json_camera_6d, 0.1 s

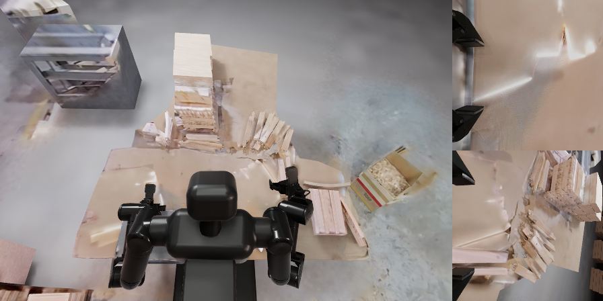R 278 144 1269, -23 -33 91, 97 -20 17, 107. L -400 329 1387, -1 18 98, 100 2 0, 84. Camera 1376, 2 -53 -85
{"right": {"position": [0.278, 0.144, 1.269], "rotation": [-0.127, -0.921, -0.369, 0.965, -0.201, 0.168], "gripper": 0.107}, "left": {"position": [-0.400, 0.329, 1.387], "rotation": [0.022, -0.983, 0.180, 1.000, 0.023, 0.004], "gripper": 0.084}}

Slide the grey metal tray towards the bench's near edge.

{"right": {"position": [0.278, 0.144, 1.269], "rotation": [-0.127, -0.921, -0.369, 0.965, -0.201, 0.168], "gripper": 0.107}, "left": {"position": [-0.407, 0.345, 1.381], "rotation": [0.021, -0.981, 0.194, 1.000, 0.023, 0.009], "gripper": 0.083}}
